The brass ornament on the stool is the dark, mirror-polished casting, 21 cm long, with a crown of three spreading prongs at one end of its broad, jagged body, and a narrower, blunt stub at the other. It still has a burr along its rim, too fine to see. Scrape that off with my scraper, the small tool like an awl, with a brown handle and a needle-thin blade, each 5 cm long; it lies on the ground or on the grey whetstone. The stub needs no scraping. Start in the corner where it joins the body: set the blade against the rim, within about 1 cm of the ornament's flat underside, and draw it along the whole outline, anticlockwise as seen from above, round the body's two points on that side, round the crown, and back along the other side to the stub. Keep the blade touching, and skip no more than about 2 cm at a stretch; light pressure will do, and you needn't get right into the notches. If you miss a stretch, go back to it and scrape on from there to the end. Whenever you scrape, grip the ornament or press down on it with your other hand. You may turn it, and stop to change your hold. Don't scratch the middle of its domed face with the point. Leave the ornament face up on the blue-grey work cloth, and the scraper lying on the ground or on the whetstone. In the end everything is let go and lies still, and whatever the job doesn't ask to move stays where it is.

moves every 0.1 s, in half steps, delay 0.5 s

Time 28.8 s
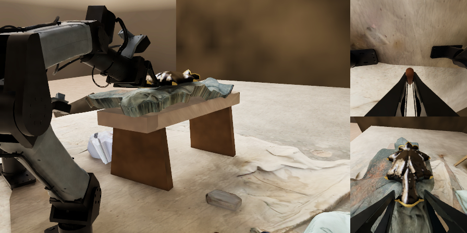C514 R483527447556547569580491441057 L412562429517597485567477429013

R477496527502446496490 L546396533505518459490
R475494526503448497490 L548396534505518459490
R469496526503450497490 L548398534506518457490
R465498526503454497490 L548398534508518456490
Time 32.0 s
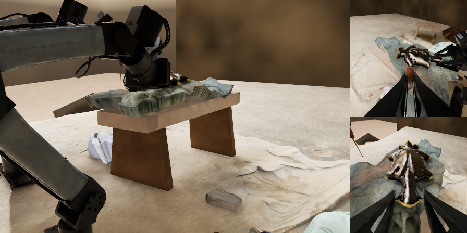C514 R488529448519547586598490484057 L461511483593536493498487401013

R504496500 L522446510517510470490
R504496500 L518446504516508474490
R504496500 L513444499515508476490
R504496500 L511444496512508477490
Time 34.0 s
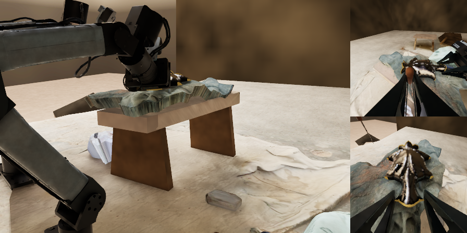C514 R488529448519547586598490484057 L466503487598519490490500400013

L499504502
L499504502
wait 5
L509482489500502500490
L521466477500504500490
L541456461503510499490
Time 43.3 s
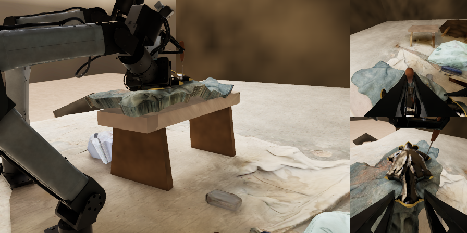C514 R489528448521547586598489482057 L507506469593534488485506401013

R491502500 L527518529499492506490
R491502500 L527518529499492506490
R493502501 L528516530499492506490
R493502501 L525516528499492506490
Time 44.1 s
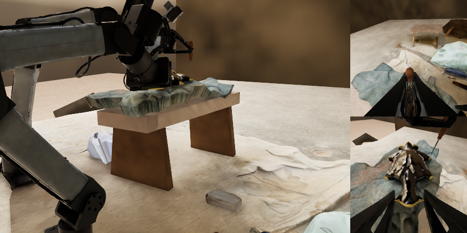C514 R489528448521547586598489482057 L512506471593535490487505401013

R496502500 L511518525499492506490
L511516520499492506490
L506514511498494504490
L502506505
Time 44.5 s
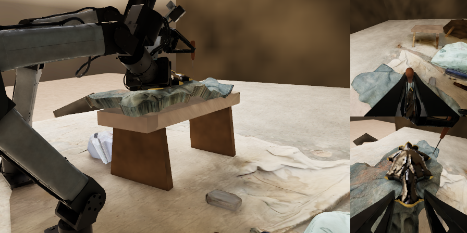C514 R489528448520547586598489483057 L514505472593535490488505401013

hold
hold
hold
hold
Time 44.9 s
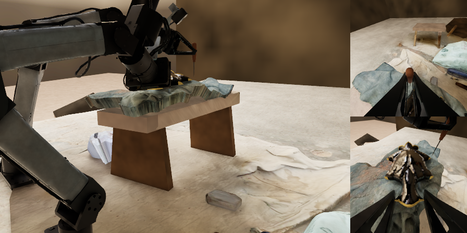C514 R488528448520547586598490483057 L515507474593536492489505401013

L492500499
L484502497
L476498494500502500490
L467494490
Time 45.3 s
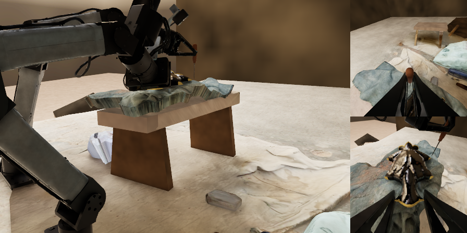C514 R488528448519547586598490483057 L516508475593537493491504400013

L460494482500502504490
L455498474
L462502477501502507490
L471504485501502507490
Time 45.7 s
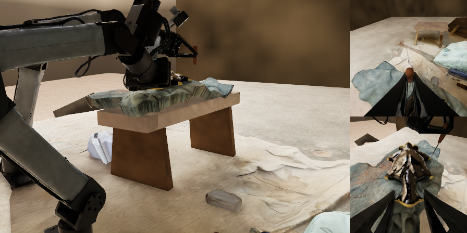C514 R488528448519547586598490483057 L516509475593537494491504400013

L477504492501502507490
L477504499501504507490
L472504505500504509490
L468504508500504509490
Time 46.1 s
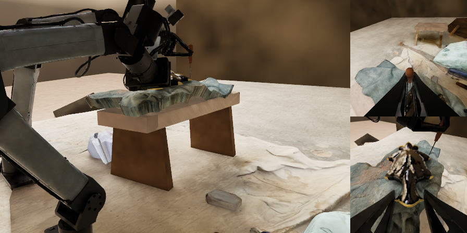C514 R488528448519547586598490483057 L512508475593537494492504400013

L464504513500504509490
R504502500 L462504516502504510490
R504502500 L463504514502506510490
R504500500 L466502513501506507490
L470502518497508507490
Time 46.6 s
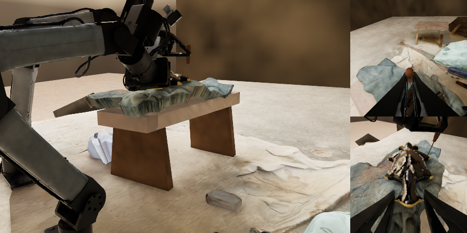C514 R488528448519547586598490484057 L511508475592538495493505400013

L474500524492508508490
L479498528488508503490
L485498530484508502490
R504502500 L492496529483508499490
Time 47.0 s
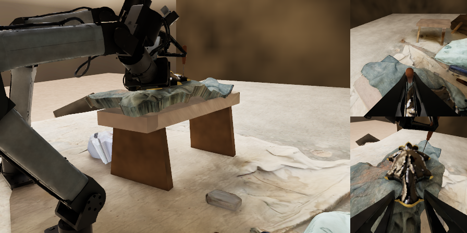C514 R488528448519547586598490484057 L508509480591541496494504400013

R504500500 L498496534486506498490
R507500499 L503498534488504497490
R507500499 L505498537492502494490
R507500499 L510496537495500496490
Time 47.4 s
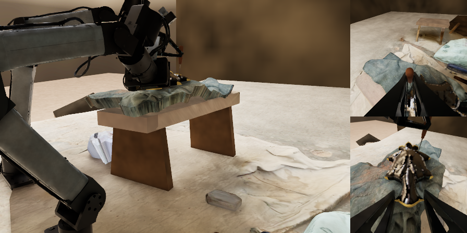C514 R488528448518547586598490485057 L505509484591542493492500400013

R507500499 L514496539
R507500499 L516496538500500496490
R507500499 L517494531
R505500498 L498494514500504496490
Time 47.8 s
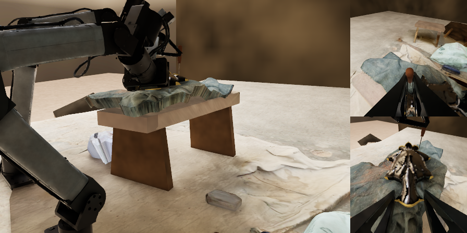C514 R487528449517547587599490486057 L505509488591540486489491401013

L483492499499506493490
L479492482501506494490
L480488471500506496490
L485468459505506493490
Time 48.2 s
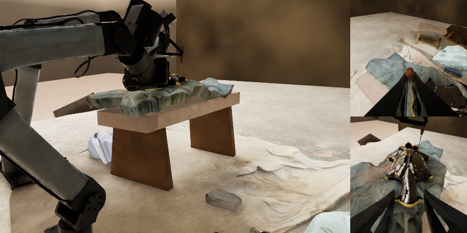C514 R487528449517547587599490486057 L506509494591538487491488401013

L486462448509506495490
L484470456507506494490
L481478470504504495490
L472484483499504493490
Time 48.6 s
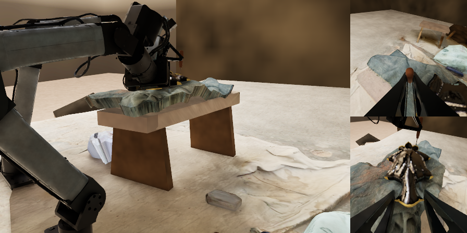C514 R488528448519547586598490485057 L506513498591540488493487401013

L467486486495506491490
L456486490492506488490
L449488491489506484490
L447492492488506482490
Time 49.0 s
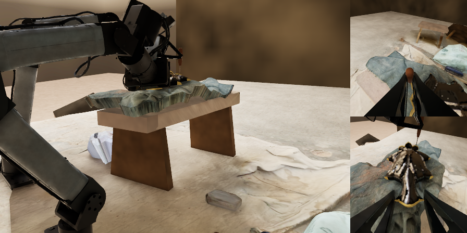C514 R488528448519547586598490484057 L505511494591539489492489401013

L448496490491506481490
L453498488493506482490
L454498486497506481490
L456498485498506484490
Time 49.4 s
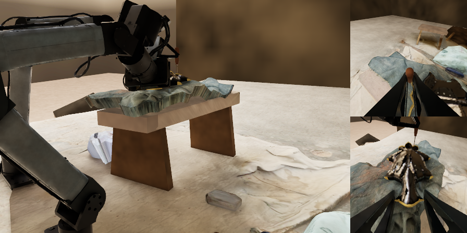C514 R488528448519547586598490484057 L502510495593534489493490401013

L457500483500506485490
L457500483503508488490
L457500483505508489490
L461498485503508493490
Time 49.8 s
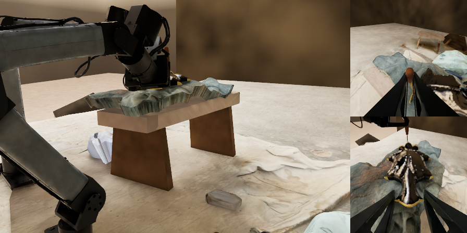C514 R488528448519547586598490484057 L494510496596524490493488401013

L464498487503508493490
L471496485502508495490
L475494487504508495490
L477494488504508495490
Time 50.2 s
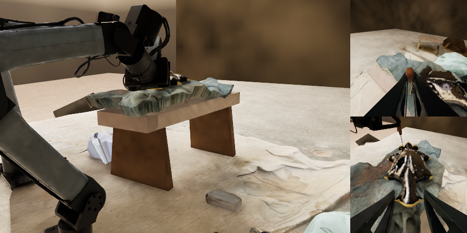C514 R488528448519547586598490484057 L488511497598518492494489401013

L476494490504506495490
L475494491504506495490
L475492491506506496490
L482492492506506496490
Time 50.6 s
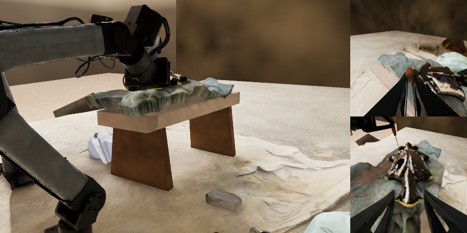C514 R488528448519547586598490484057 L483512497598515492493490401013

L485492489506506496490
L490494487503506497490
L490494487503506497490
L492492488503506497490
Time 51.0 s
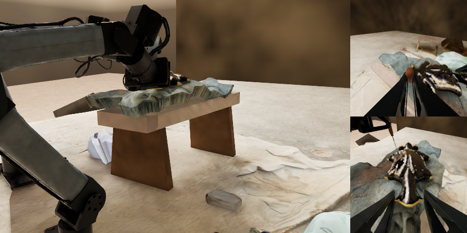C514 R488528448519547586598490484057 L481512497599515491493490401013

L492492488503506497490
L493492490503504497490
L494494493
hold
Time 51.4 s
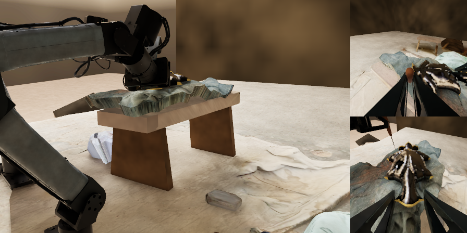C514 R488528448519547586598490484057 L480512498599514491492490401013

hold
hold
hold
L508502497
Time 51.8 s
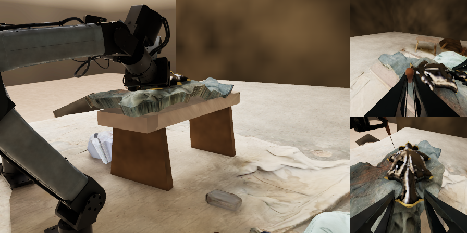C514 R488528448519547586598490484057 L479511496598513489490491401013

L515502491
L522500490
L530500491
L543500497496498505490
L553496504492498508490
L542488503493498506490
L523490497495498502490
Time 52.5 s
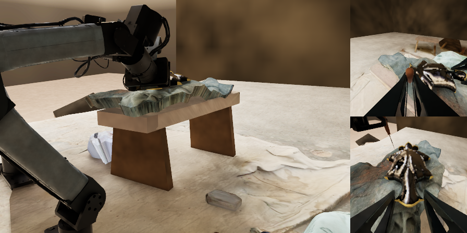C514 R488528448519547586598490484057 L478511496599513489490492401013

R496502500 L510494487498496499490
R495502502 L507494479500496496490
R495502502 L503494469505496493490
R495502502 L497494462507496490490
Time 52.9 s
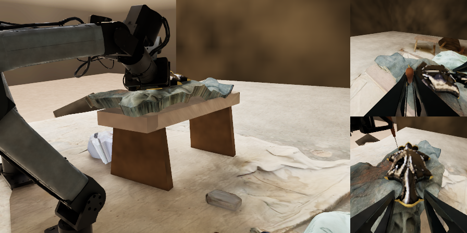C514 R488528448520547586598489484057 L483512495598515487488491401013

R495502502 L495494456511496490490
R495502502 L492494459514496489490
R495502502 L489492469512494492490
R496502500 L486490477509494495490
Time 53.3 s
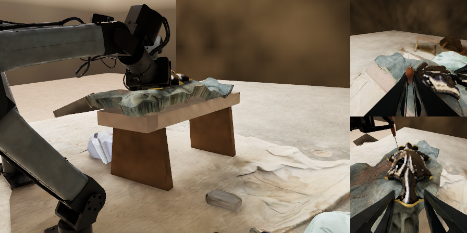C514 R489528448521547586598489482057 L485511494598515489490491401013

R497502501 L484492478504496495490
L480494476
R496502500 L478498475501502498490
R495502502 L477498477500506500490
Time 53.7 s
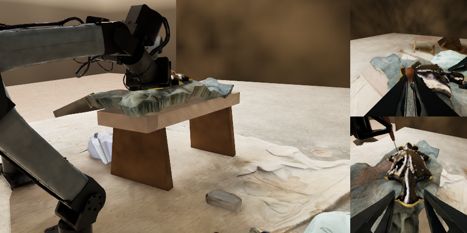C514 R489528448521547586598489482057 L483512487599512488489495401013

R496502500 L477500477500508500490
L476506474499510502490
L476512476500512504490
L476514476500514504490
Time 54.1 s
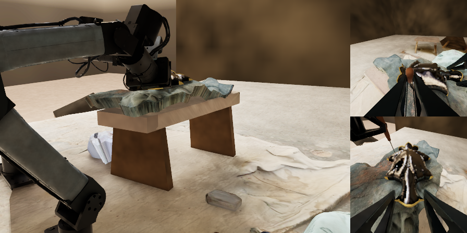C514 R489528448521547586598489482057 L480511485599510492492500400013

L475516478500516504490
L472518483501516507490
L471516485501516507490
L471514487502516505490
